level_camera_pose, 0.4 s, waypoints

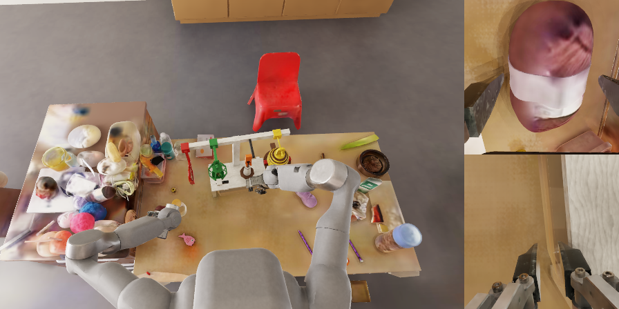R 109 1356 501, -20 96 17, -16 -21 96, 21. L -389 1419 368, -38 89 24, -90 -42 12, 87. Camera 1451, -1 89 46, 100 1 0
R527839375480596517484479596021 L403855342462589524410458512087

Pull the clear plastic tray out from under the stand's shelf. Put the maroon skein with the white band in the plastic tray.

R527842375480596517484479596020 L403855342462589524410458512088
